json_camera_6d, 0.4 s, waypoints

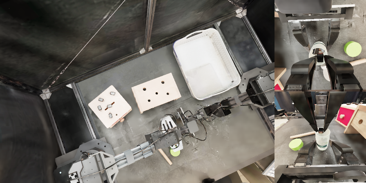R 157 192 1003, -88 44 18, -42 -90 15, 46. L 150 191 949, 13 11 99, 37 92 -15, 14. Camera 1058, 0 -17 -99
{"right": {"position": [0.157, 0.192, 1.003], "rotation": [-0.225, -0.062, -0.972, -0.416, -0.896, 0.154], "gripper": 0.046}, "left": {"position": [0.150, 0.191, 0.949], "rotation": [0.920, -0.384, -0.075, 0.371, 0.917, -0.146], "gripper": 0.014}}

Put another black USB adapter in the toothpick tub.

{"right": {"position": [0.158, 0.191, 1.006], "rotation": [-0.240, -0.057, -0.969, -0.411, -0.898, 0.155], "gripper": 0.001}, "left": {"position": [0.151, 0.192, 0.949], "rotation": [0.920, -0.385, -0.076, 0.371, 0.916, -0.150], "gripper": 0.000}}
